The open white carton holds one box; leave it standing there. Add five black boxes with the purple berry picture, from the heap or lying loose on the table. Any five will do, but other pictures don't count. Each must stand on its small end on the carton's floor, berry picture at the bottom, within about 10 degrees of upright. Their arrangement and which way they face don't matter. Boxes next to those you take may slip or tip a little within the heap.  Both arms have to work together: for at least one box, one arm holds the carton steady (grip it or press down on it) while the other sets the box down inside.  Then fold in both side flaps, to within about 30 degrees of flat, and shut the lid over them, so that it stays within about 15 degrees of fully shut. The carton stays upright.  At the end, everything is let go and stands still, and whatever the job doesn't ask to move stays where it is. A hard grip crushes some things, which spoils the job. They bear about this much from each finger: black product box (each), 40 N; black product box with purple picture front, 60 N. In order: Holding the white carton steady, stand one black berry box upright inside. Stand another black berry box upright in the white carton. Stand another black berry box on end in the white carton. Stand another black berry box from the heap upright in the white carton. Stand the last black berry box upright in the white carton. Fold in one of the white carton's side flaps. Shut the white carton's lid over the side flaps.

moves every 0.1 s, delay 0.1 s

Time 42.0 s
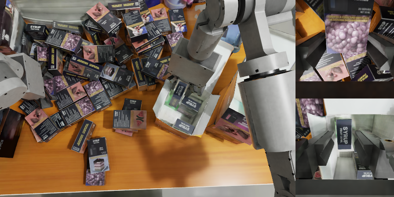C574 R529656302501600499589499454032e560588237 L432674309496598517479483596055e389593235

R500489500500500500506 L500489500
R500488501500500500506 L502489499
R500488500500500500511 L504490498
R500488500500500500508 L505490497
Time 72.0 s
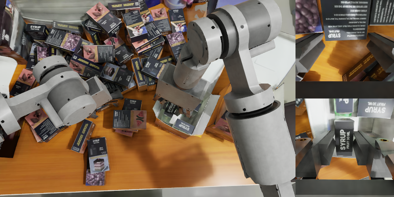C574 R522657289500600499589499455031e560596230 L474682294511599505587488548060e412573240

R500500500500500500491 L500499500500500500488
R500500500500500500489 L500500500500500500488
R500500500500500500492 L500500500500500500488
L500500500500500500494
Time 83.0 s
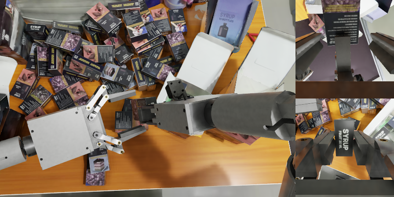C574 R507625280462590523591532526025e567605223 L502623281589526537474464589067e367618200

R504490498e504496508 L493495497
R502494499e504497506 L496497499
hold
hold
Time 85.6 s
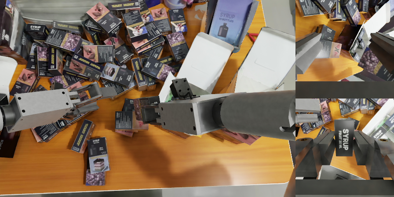C574 R508622280462590523591532526025e568604225 L481640291566567534565426519067e353592233

L496518509506508511500e513497507
L495519509506510512500e515496508
L494520509506512513500e516495508
L494520509506512514500e518495509
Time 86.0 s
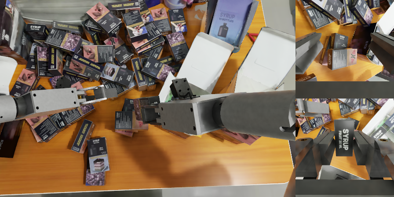C574 R508622280462590523591532526025e568604225 L479648295559574532578438501067e359590236

L494520509506513515500e519494509
L493519508506515515500e519493509
L492518507506516514500e518493508
L491517506505516514500e518492508
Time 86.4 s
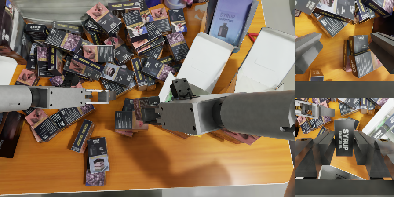C574 R508622280462590523591532526025e568604225 L475657299548583528588458477067e367588239

L491514504504517514500e520492508
L491512504503517514500e520491507
L491512503502517513500e520491507
L491509502501517511500e518491506
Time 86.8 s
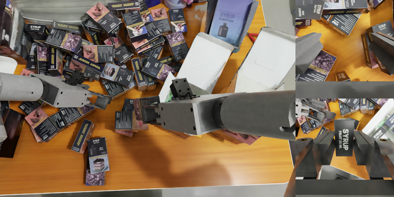C574 R508622280462590523591532526025e568604225 L471664301536591523585479451067e375584242

L491507501501516511500e517491506
L492505500501515510500e517491505
L493504499500515509500e515492504
L493503499500513508500e514492504
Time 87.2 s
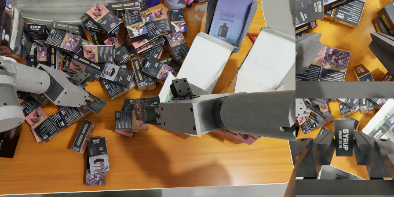C574 R508622280462590523591532526025e568604225 L467667301526595517572493431067e382580244

L495501499500512506500e512493503
L496500499499510505500e510495502
L497500499499508504500e509495502
L498500499500506503500e505497501
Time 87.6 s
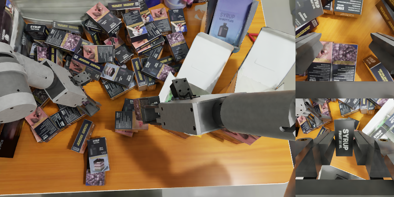C574 R508622280462590523591532526025e568604225 L465668301519597513559499419067e387578245

L498500499500503501500e502498501
Le500499500
hold
hold
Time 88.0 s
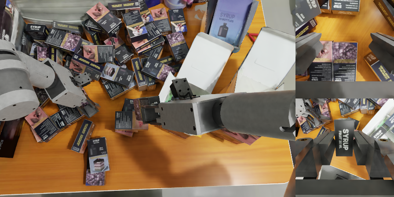C574 R508622280462590523591532526025e568604225 L464668300518598511556499417067e388577245

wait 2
R501502501500498499500e501499501
R503505504501494496500e502497505
R507507508502490493500e504493511
R511510512502486491500e507490515
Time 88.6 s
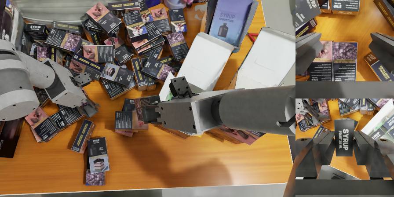C574 R509623281464591522590528533025e569603227 L464668300518598511556499417067e388577245

R515512516502483488500e508487519
R520513519501481487500e509484522
R525512521500480486500e510482523
R529511521499479486500e511481523
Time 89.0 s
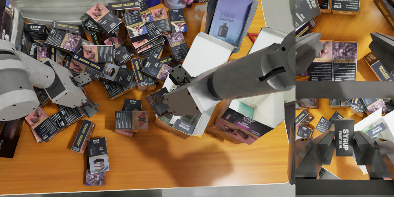C574 R517629287476596515581511557025e572597234 L464668300518598511556499417067e388577245

R531510520498480487500e512480522
R534508520497481489500e512480520
R533506518497483490500e511481518
R532503517497486491500e510481516
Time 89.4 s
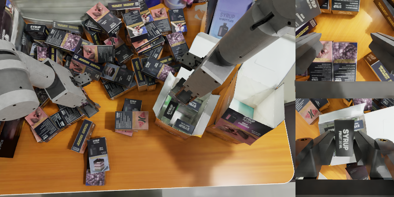C574 R530633295491599506560500580026e577589243 L464668300518598511556499417067e388577245

R527501514496488493500e508484513
R520501509497492495500e506488510
R512500505498496498500e504494505
R505500502e502498502
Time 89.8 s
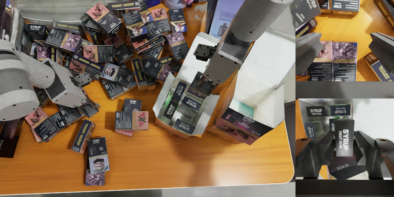C574 R541634300500600500547500588026e581583248 L464668300518598511556499417067e388577245

hold
hold
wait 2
R500504500 L501505501
R500509499 L502509502
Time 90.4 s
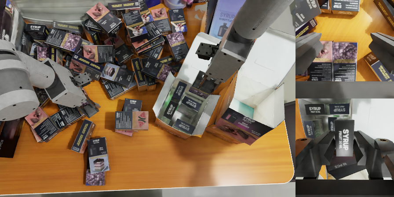C574 R541634300500600500546500589026e581583248 L464668300518598511556499417067e388577245

R500511499 L502511502
R500512499 L503511501
R500511499 L503511501
R500511500 L503511501
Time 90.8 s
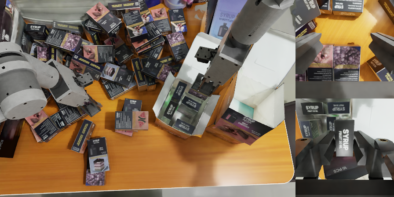C574 R542638300500600500546500589026e582585247 L465672302518598512556500417067e391578244

R500512500e494507494 L503511500
R500512500e493507493 L502511500
R499512499 L502511501
R499511500 L502511501
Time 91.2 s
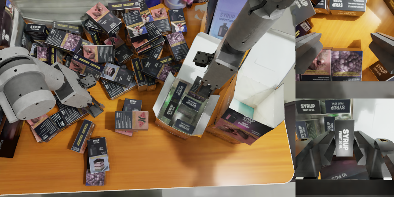C574 R542644300500600500546500589026e580587245 L466677302518598512556500417067e394579243

R500511500 L503511501
R500511500 L502511501
R500511500 L499506498
R500512500 L496502497
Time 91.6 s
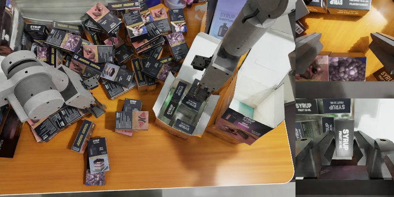C574 R542648300500600500547500589026e581589243 L467681302518598512556500417067e397580242

R500512500 L494501497
R500511500 L493500497
R500511499e494505494 L493500496
R499512499e494506494 L493500497
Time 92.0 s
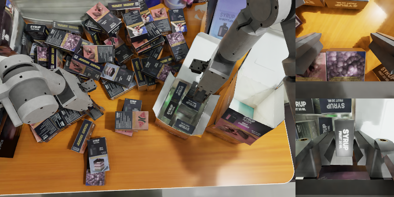C574 R542653300500600500546500589026e581591242 L465682301518598512555500417067e393581242

R499509499 L493501497e492499502
R500506500 L493501497
R500503500500499500514 L495500498500500501494
L498500500500500501494
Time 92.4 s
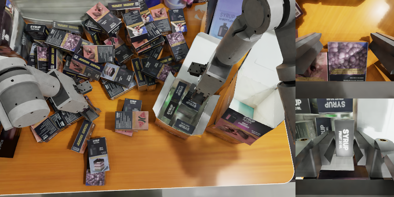C574 R542656300500600500546500589026e580593240 L462682300518598512555500417067e389582242

R500501500500500500496 L500500500500500500488
R500500500500500500491 L500500500500500500488
R500500500500500500493 L500500500500500500488
L500500500500500500488
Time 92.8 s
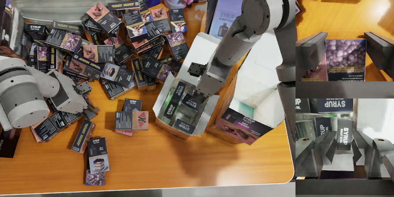C574 R542657300500600500546500589024e580593240 L462682299518598511555500417052e389582242

L500500500500500500494
L500500500500500500494
R500500500500500500509 L500500499499500500494
R500500500500500500509 L500500500500499500504
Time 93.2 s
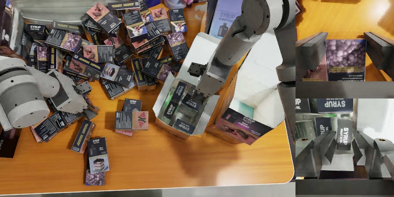C574 R542657300500600500546500589026e580593240 L462682299518598511555500417051e389582242

R500500500500500500507
hold
hold
hold
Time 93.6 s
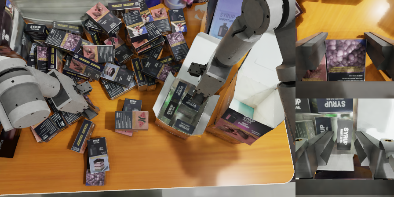C574 R542657300500600500546500589032e580593240 L462682299518598512556500417051e389582242

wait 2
R500495500
R500490500
R500489500500500500507
R499488501500500500507
R500488500500500500510 L500496500
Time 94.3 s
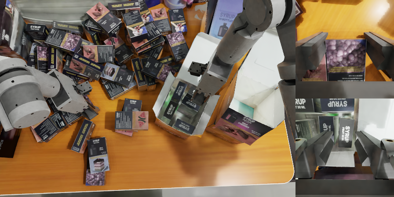C574 R541654299500600499546501589035e579592241 L462682299518598512556500417051e389582243

R500488500500500500507 L500491500
R500488500500500500511e494497501 L500489500
R500488500500500500508e493497501 L500488501
R500489500500500500506 L500489500500502501500
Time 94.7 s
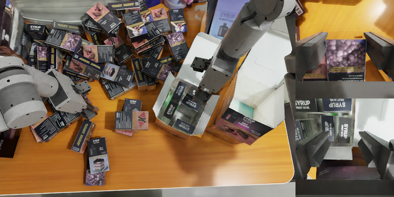C574 R542649299500600499546501589045e578590242 L462679299517598511556500417051e388581243

R500489500 L499489500501504501500
R500490500 L500488501504507503500
R500493501 L500489501506510505500
R500495500 L499490501507513505500
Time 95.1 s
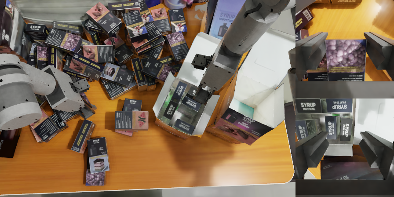C574 R541644299500600499546501589048e577589243 L461674299515598514549505413051e386579245

R500495500 L499490501508514506500
R500494500 L499490502508515506500
R500494500 L499491501508515506500
R500494500e494498499 L499491501508514506500
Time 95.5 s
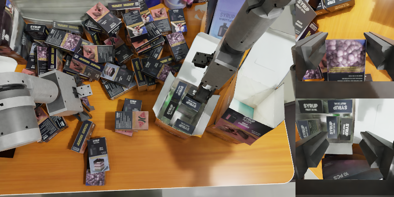C574 R541642299500600499545501589048e577588244 L462670299511597523528519406051e385578246

R500494500e493498499 L500491501508514506500
R499495500 L500490501508514506500
R500495500 L500490501508515506500
R500496500 L499494501504508504500
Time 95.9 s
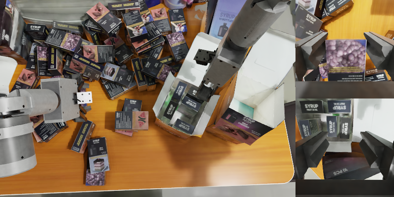C574 R542640299500600499546501589048e575587244 L462666300509594533505532405051e383576246

hold
hold
hold
hold
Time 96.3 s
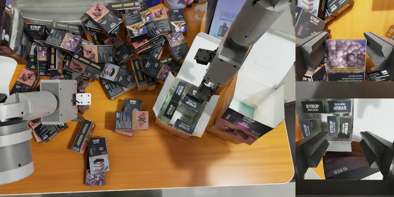C574 R542639299500600499546501589048e574587244 L461665300508594534501534406051e383576247

R475490499503502506500e491501497
R424464494507507519500e472502489
R395443487508510529500e459503482
R419448487505508525500e467502484
R465476492502503511500e485501492
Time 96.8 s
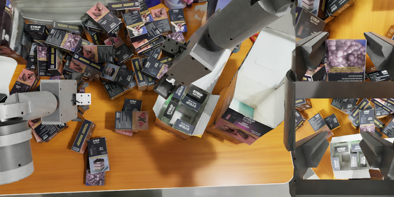C574 R511622297473596511555506584048e565587240 L461665300508594534501534406051e383576247

R494496498
hold
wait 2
L501500501502502501500e500500500
L502499504505507505500e504498501
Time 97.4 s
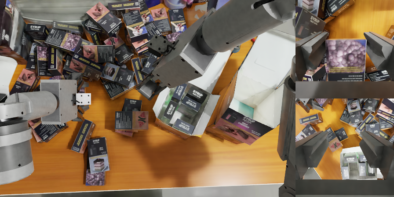C574 R506618296467594512555508583048e561587238 L461665300508593535500535406051e383575247

L504497508509514510500e510495502
L508493512513521514500e515492503
L512490514517526518500e518490503
L517486516519529520500e522488503
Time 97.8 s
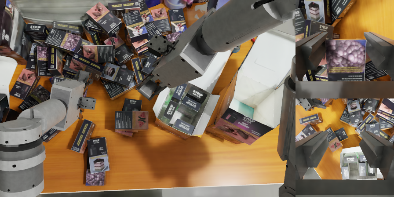C574 R506618296467594512555508583048e561587238 L463663304503587548471547417051e388573247

L521483515521533524500e524487502
L526480513523535527500e526487501
L532478509524537528500e527486500
L535477504525537529500e526486499
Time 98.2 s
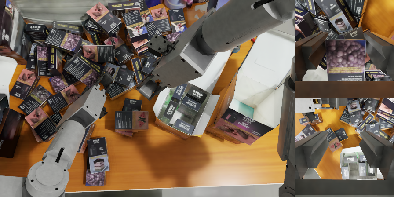C574 R506618296467594512555508583048e561587238 L473656310506568573420547463051e398568248

L536480499524535529500e526487498
L537483493523535529500e525487497
L532488488522532528500e522488497
L528491486521528526500e520490496
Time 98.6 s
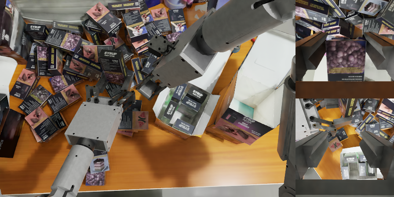C574 R506618296467594512555508583048e561587238 L488648308525544586403509524051e408562247

L523495486517524522500e517492496
L517498487514520518500e512493498
L512499491511514513500e509495498
L507501494506508507500e506498498
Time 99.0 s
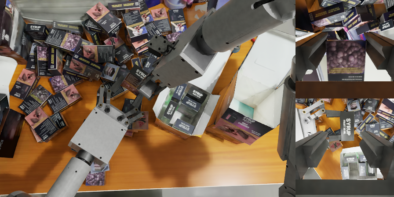C574 R506618296467594512555508583048e561587238 L496646302543533584419471552051e415559246

L503500497502503502500e502498500
hold
hold
hold
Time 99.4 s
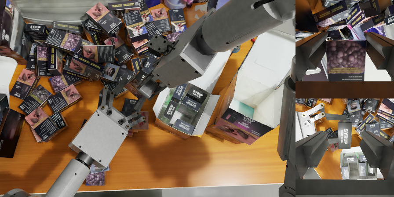C574 R506618296467594512555508583048e561588238 L497646301546531583423466554051e416559245

hold
R500505499
R499510500499500501500
R499511500
R500511499499500500500
R499511499
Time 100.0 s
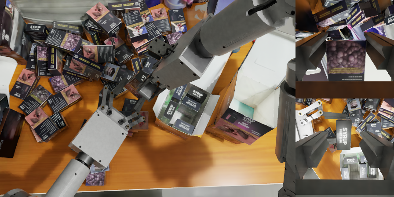C574 R506622296467594512556509583048e562589237 L497646301546531583423466554051e416559245

R497511500 Le493505502
R497511501 Le492506502
R497510501
R498506501
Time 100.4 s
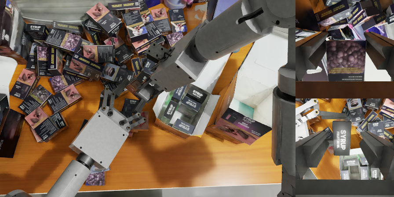C574 R505626297467594511556510582048e562591236 L498646300546531583424466555051e415560245

R499502500499500500494
R500500500499500500494
R500500500500500500488
R500500500500500500488
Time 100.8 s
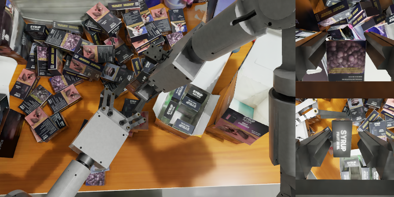C574 R505628297467594510556510582041e562591236 L498646300546531583424466555051e414560245

R500500500500500500488
R500500500500500500488
R500500500500500500488
R500500500500500500488
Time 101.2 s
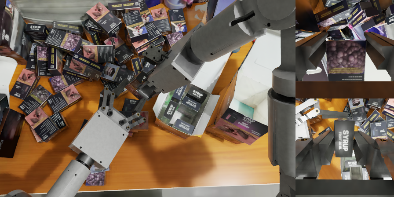C574 R504628296467594510555511583025e562591236 L498646300546531583424466555051e414560245

R500500500500500500494
R500500500500500500494
R500500500500500500494 L500500500500500500517
R500500500500500500504 L500500500500500500517
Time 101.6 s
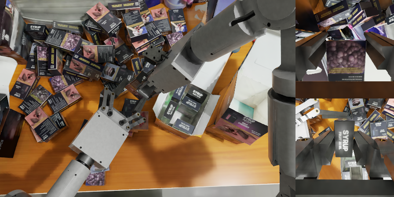C574 R504628296467594510555511583025e562591236 L498646300546531583424466555052e414560245

L500500500500500500514
hold
hold
hold
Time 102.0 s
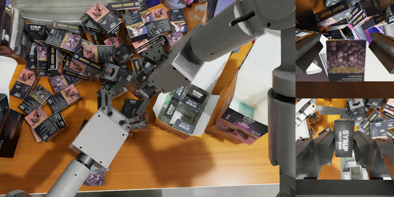C574 R504628296467594510555511583025e562591236 L498646300546531583424466555067e414560245

hold
R502496499 L498497497
R503492499 L496494493
R503490499 L495493492
R504490499 L496493492
R504490499 L496493493
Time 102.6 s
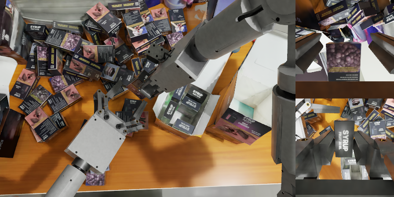C574 R505625296467594510555511583025e562590236 L496644298546531583423466555067e413559246

R504490499 L495493492e492500503
R503490500 L495493492e491501503
R503490500 L496493492
R502494500 L498496496
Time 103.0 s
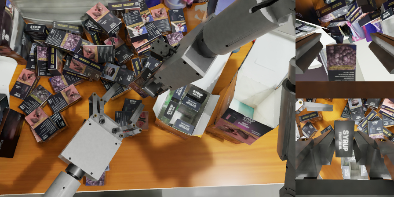C574 R507621295467594510555511583025e562589238 L494641294546531583423466555067e411558247

hold
hold
hold
R525518489499496490500e507505500
R576547470494489470500e521511501
